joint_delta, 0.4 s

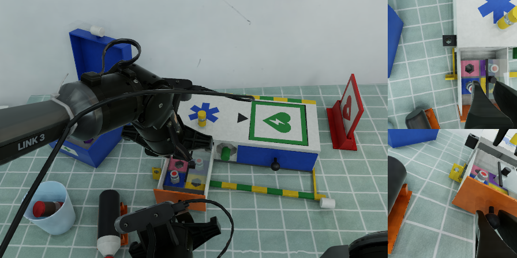R joints 78 129 -73 -80 60 111, 278 73 41, 89 -1 -46, 15 -94 30, 18. L joints -33 107 -77 6 46 -27, 363 74 101, 32 -12 -94, -23 -97 4, 22. Camera 10 22 557, 66 3 -75, 0 -100 -4

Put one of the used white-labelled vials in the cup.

R500500500500500500482 L494505521513488463499
